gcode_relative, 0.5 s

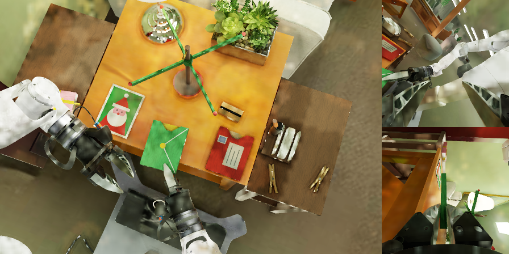R 346 68 57, 71 70 -9, 1 11 99, 12. L 244 136 288, -31 -91 -29, -62 -3 78, 71. Camera 224 -60 1336, 20 9 -98, 39 -92 0

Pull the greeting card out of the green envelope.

T1 G91 G1 X-38.9 Y-31.8 Z53.8 A-8.1 B-6.8 C18.8 S0.0
T2 G91 G1 X0.0 Y0.0 Z0.0 A0.0 B0.0 C0.0 S70.3
